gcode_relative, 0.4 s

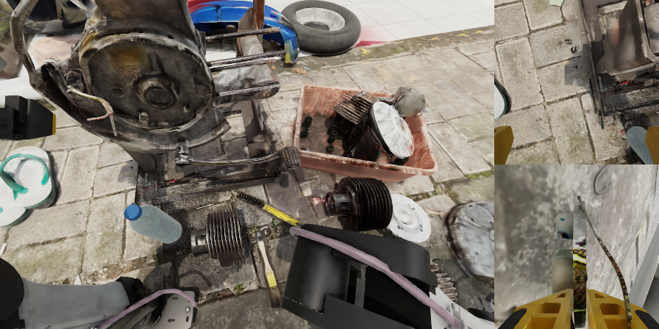R -93 -479 86, -26 -75 -61, -19 -57 80, 8. L 282 393 313, 48 -2 -88, -2 -100 2, 94. Camera 53 3 565, 51 1 -86, 0 -100 -1

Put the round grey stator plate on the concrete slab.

T1 G91 G1 X2.5 Y7.5 Z-10.0 A4.7 B-1.7 C-0.2 S26.3
